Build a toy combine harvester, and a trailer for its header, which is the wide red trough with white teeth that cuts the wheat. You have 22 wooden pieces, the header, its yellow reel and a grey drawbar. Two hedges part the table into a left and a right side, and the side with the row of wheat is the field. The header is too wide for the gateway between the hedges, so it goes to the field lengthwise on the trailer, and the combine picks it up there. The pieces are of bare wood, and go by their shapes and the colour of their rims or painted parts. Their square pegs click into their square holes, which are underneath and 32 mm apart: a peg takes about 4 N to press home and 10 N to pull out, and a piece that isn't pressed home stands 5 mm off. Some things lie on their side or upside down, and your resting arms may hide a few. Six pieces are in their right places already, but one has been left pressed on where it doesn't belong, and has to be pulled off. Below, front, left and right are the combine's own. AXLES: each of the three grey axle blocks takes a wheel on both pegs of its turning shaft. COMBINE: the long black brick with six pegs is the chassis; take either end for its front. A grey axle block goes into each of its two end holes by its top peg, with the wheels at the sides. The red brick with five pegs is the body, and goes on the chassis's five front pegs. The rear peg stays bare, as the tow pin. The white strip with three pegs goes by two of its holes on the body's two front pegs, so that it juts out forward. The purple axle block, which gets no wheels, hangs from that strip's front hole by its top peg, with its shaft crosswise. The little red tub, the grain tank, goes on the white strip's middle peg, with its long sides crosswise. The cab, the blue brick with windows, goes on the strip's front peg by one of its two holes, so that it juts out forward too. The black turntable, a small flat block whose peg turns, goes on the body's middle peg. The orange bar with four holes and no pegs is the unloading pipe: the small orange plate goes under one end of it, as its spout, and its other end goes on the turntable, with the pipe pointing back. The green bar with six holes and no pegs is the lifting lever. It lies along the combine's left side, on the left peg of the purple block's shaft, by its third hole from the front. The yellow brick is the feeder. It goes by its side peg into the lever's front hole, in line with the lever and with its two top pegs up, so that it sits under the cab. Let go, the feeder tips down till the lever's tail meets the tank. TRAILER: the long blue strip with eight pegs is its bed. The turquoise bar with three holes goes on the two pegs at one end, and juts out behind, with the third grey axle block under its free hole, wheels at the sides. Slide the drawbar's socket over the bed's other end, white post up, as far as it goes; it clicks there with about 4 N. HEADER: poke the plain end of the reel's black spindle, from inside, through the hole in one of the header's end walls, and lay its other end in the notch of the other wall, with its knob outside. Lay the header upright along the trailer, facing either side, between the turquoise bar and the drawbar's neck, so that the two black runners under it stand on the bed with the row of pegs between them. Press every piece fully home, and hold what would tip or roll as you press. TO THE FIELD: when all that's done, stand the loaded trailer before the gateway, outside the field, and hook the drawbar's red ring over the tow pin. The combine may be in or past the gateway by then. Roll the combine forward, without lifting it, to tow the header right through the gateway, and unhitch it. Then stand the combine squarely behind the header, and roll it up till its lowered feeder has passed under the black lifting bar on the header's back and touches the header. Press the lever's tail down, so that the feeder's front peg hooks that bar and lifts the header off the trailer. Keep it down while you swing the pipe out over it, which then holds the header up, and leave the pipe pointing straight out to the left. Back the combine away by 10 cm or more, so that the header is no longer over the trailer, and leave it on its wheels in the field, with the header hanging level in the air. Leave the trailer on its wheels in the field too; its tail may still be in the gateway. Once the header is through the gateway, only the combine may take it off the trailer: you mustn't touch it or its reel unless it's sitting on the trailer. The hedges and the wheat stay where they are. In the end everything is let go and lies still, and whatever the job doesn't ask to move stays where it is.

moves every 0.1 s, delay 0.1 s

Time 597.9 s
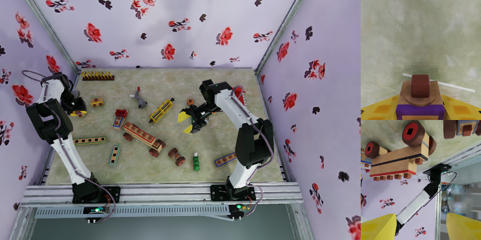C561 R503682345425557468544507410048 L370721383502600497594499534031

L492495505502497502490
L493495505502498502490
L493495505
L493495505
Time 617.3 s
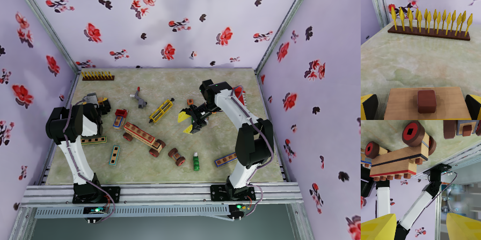C561 R503682345425557468544507410048 L386724404475529592597501526084

L508473470
L508468473
L507471475
L505483483
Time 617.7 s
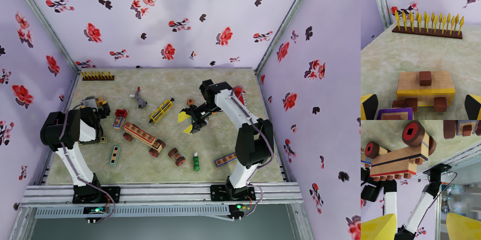C561 R503682345425557468544507410048 L389716395476527593597500525084

L503494489
L501500493
L501502494497498500500
L501502494498498500500
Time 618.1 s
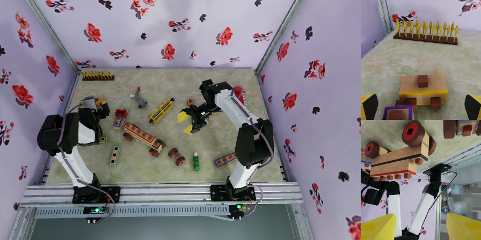C561 R503682345425557468544507410048 L390713394476526594597500525084

L501502494
L499502494498498500500
L498501494498498500500
L498501494498498500500
L498501494498498500500
L498501494498498500500
L498501494498498500500
L498501495
